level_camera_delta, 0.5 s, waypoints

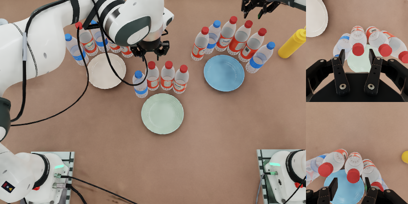R 397 783 632, 2 100 0, 99 -2 -10, 54. L -26 786 441, 0 100 0, 100 0 4, 54. Camera 1048, -2 95 31, 100 2 0

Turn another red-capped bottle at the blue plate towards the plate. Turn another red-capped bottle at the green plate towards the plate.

R503513494500500502499 L504511490500497500501
